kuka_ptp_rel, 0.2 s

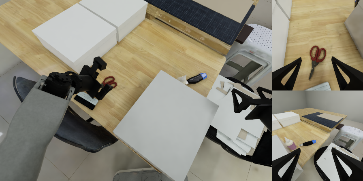R joints 31 -4 -3 125 -5 -25 1, 444 -253 175, 93 0 -36, 1 -100 0, 89. L joints 3 35 -16 -90 5 29 42, 572 242 46, 45 -53 -72, -76 -64 -1, 89. Camera 277 169 578, 42 -10 -90, -8 -99 8

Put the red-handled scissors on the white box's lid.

L: PTP_REL {A1 -0.15, A2 -0.24, A3 0.01, A4 0.52, A5 -0.10, A6 -0.70, A7 -0.20}
L: GRIP(88.9)
